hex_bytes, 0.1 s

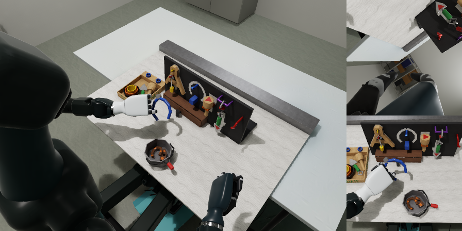R 185 687 307, 66 46 60, -35 -52 78, 23, tips -6 70 200, 0 112 197, -12 80 139, -35 88 135, -57 99 133. L -83 801 682, 53 71 45, 84 -47 -26, 10, tips -15 88 186, -7 153 171, 5 111 123, 28 117 119, 51 127 115. Camera 942, 0 77 63, 100 0 0

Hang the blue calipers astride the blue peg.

800800800800800800BBA8008008008008008008008008008008008008008008008538628367CB8A78ACFFF800800800800800800800800800800800800800800800
